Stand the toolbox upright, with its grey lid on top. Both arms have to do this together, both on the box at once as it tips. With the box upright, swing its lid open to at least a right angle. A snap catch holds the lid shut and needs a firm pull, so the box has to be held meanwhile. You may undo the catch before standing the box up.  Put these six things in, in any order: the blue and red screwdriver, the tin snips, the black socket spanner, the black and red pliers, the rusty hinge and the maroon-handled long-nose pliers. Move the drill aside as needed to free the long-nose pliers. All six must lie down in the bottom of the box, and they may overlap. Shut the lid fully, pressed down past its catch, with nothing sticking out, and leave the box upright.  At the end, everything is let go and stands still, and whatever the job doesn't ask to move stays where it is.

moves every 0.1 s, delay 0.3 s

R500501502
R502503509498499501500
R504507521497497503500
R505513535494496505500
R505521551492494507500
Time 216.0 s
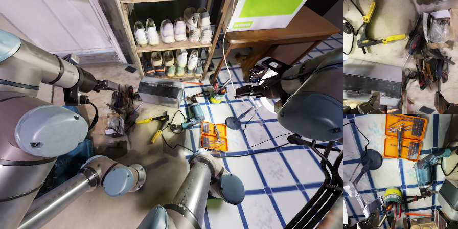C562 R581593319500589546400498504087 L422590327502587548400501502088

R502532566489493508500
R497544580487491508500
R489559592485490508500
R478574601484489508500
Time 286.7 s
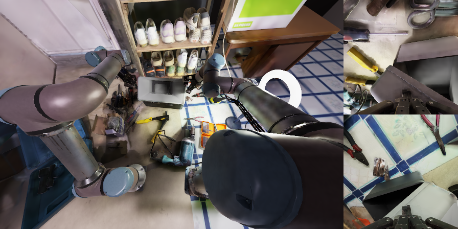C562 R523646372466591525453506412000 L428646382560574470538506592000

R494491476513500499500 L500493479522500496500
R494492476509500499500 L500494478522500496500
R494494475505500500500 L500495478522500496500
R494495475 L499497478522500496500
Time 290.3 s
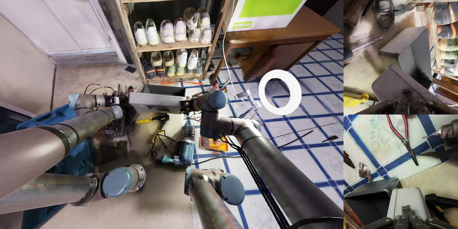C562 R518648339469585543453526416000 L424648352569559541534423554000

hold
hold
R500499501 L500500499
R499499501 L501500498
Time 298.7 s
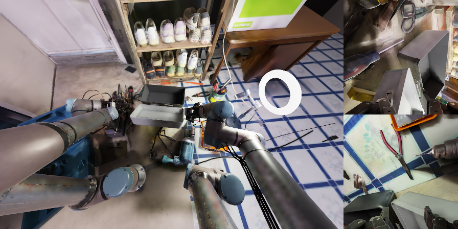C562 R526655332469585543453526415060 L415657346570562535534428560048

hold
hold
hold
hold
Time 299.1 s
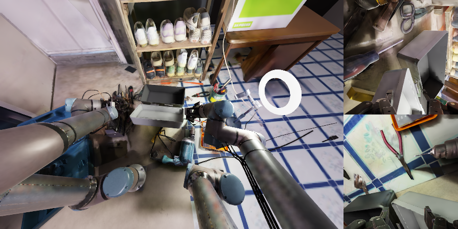C562 R526655332468585543453526415060 L415656346570562536534427560048

R502500503499499500500
R507499513498498497500
R515499527497495494500
R524500545495493489500
R533502562493489485500
R541507579490486481500
R547514592488483478500
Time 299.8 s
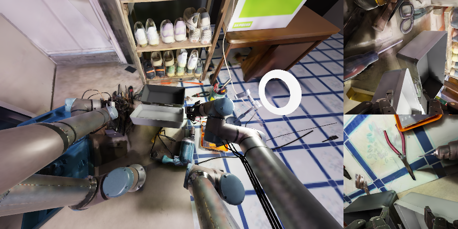C562 R527654335469586541455526414060 L415656346570562536534427559048

R550523602486480476500
R551532607485478475500
R550542608484476475500
R547550605483475476500
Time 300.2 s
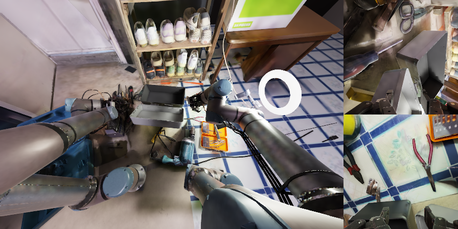C562 R536655352479592532468525408060 L415656346570562536534427559048

R543555598483475477500
R537558587484476479500
R531556574485479482500
R524550559488482485500
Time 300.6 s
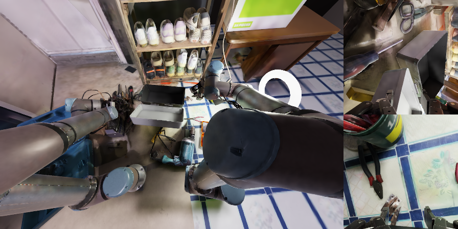C562 R548664378494598518491517402060 L415656346570562536534427559048

R517539542490487489500
R511526527494491493500
R506516515496495496500
R503509507498497498500
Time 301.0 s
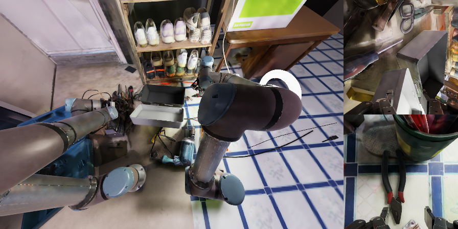C562 R556677397507600506511505401060 L415656346570562536534427560048

R501505503
R500503501
hold
hold
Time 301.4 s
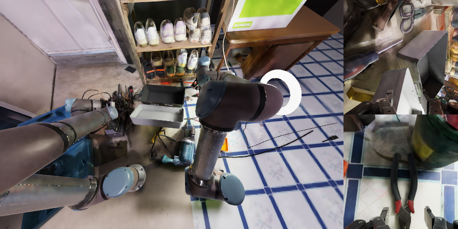C562 R558681402512599503516501401060 L415656346570562536534427560048

hold
hold
hold
hold
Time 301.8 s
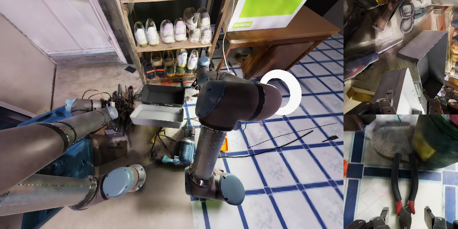C562 R558682402512599502517500401060 L415656346570562536534427560048

hold
R501505500
R501511501
R502517501
R503522501
R503521501
R503522501
R502523501
R501522501
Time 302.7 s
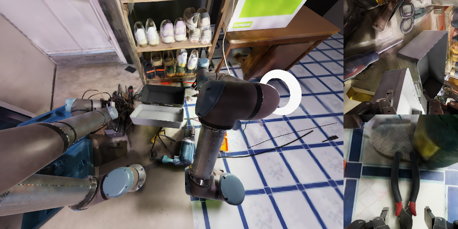C562 R558685403512599502517500401060 L415656346570562536534427560048

R501519500
R501516500
R501512500
R501509500
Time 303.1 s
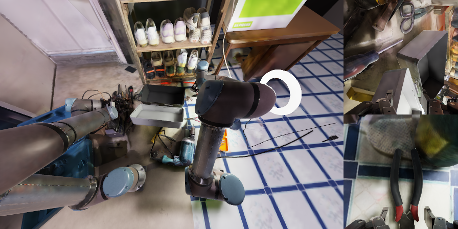C562 R559690403512599502517500401060 L415656346570562536534427560048

R501507500
R500505500
R500503500500500500460
R500502500500500500460
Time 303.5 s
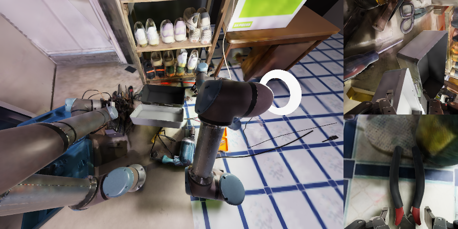C562 R559693403512599502517500401060 L415656346570562536534427560048

R500501500500500500460
hold
R500501499500500500460
R500501499500500500460
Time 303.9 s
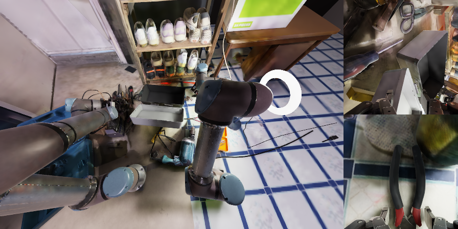C562 R559694403512599502517500401056 L415656346570562536534427560048

R500501499500500500460
R500501500500500500460
R500500500
R500500500
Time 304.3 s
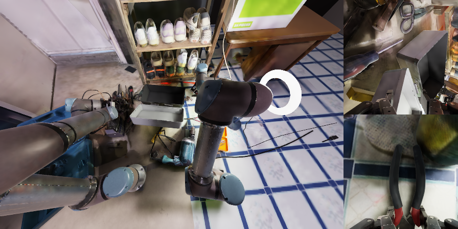C562 R559694403512599502517500401042 L415656346570562536534427560048

R501500500
R501500499
R500494499
R499488500
R498484500
R498479500
R498474503
R497473503
R498472503
R497471503
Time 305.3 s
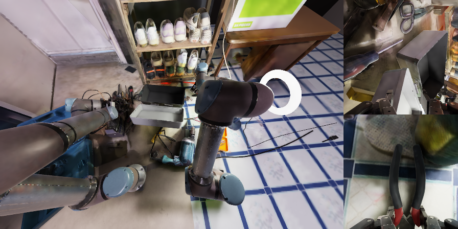C562 R558692403512599502517500401042 L415656346570562536534427560048

R497471503
R497471503
R498471503
R498471502
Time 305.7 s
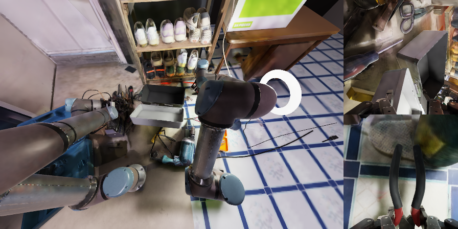C562 R558687403512599502517500401042 L415656346570562536534427560048

R498471502
R498471502
R498471503
R497470503
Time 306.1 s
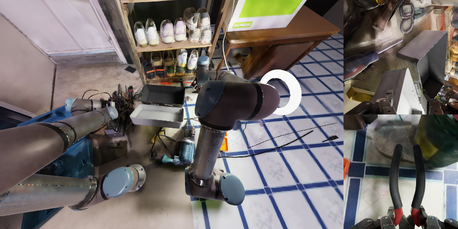C562 R557681403512599502517500401042 L415656346570562536534427560048

R497470503
R497470503
R498471503
R498471503
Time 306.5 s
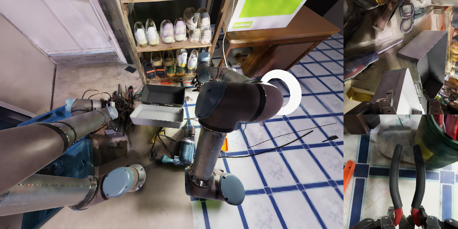C562 R557675404512599502517500401042 L415656346570562536534427560048

R498471502
R498471502
R497470502
R497470502
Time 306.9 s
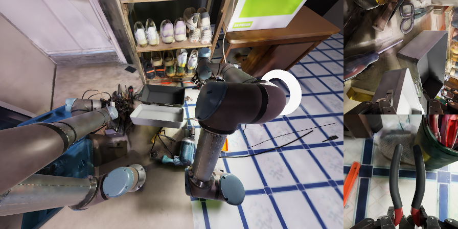C562 R556669404512599502517500401042 L415656346570562536534427560048

R498476502
R499483502
R499488501
R500492501
